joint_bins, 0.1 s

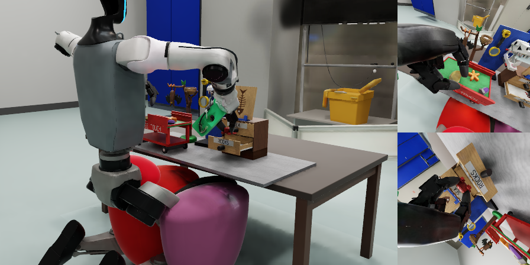R joints -68 -57 105 7 -46 5 -37, 350 -116 114, 64 -7 -76, 4 100 -5, 27, tips 4 68 132, 1 105 126, -42 41 60. L joints -53 103 -92 -34 -41 5 32, 240 173 173, 6 -52 -85, -98 14 -16, 20, tips 5 -72 129, 2 -100 124, -42 -40 59. Camera -521 -933 352, 66 72 -20, 74 -67 0

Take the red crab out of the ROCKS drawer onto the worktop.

129 128 128 124 128 131 131 0 128 128 128 128 128 128 128 128 128 128 128 128 128 128 128 128 69 128 128 128 128 128 128 128 128 128
